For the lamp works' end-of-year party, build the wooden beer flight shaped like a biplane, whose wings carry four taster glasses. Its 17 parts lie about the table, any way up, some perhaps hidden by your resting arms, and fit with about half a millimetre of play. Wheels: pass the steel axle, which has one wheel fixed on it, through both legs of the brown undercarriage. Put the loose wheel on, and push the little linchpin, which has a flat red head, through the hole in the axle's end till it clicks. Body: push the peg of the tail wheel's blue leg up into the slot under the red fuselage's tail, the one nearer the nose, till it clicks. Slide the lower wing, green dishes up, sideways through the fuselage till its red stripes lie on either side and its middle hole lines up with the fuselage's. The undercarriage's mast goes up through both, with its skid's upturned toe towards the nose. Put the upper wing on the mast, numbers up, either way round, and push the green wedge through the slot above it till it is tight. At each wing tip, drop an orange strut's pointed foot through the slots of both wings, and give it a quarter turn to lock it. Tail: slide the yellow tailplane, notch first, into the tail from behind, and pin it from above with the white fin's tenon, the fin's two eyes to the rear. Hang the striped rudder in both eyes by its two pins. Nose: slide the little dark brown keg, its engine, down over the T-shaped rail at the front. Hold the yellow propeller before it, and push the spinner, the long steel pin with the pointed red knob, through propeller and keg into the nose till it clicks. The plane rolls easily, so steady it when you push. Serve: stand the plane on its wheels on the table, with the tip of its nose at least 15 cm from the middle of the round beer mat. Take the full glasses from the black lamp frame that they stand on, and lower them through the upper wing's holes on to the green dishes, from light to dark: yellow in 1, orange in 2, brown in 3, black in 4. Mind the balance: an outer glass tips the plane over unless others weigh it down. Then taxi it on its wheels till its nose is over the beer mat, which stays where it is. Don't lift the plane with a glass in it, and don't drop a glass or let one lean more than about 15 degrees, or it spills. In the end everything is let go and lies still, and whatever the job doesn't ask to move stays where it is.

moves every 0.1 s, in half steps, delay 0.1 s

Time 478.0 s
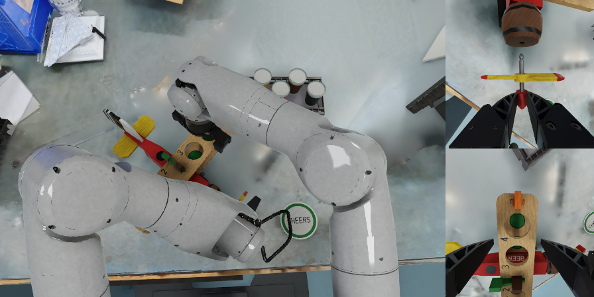C570 R486722338499600500579500439089e544632292 L512738290512596524560474576020e450615281

R502512500
R502512500e490498497
R500510500e490498497
R502506502
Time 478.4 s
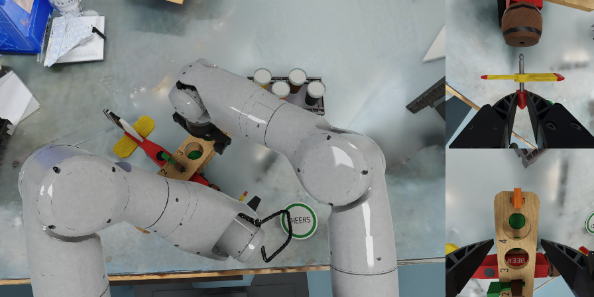C570 R486724338500600499579500439089e544632292 L512738290512596524560474576020e450615281

R500506502
R502508502
R502510502
R502510502
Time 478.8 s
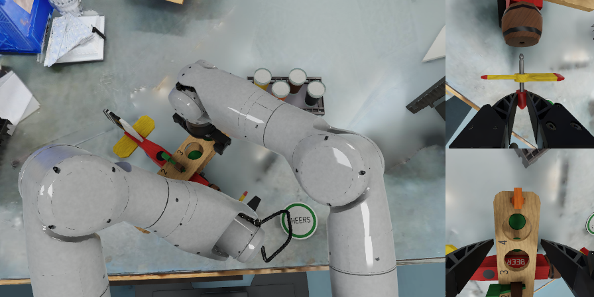C570 R486725338500600499579500439089e543632292 L512738290512596524560474576020e450615281

R500508500
R500506500
R502506500
R502508500
R502510500
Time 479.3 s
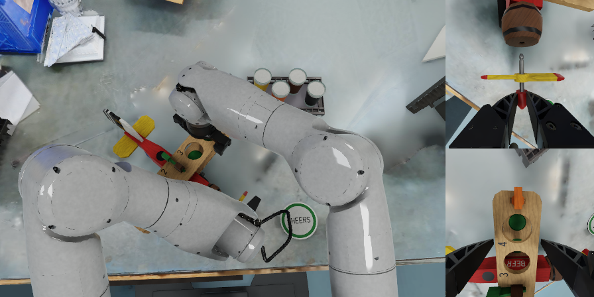C570 R486726338499600500579500439089e543633292 L512738290512596524560474576020e450615281

R502508500
hold
R500502502500500500460
R500502502500500500460
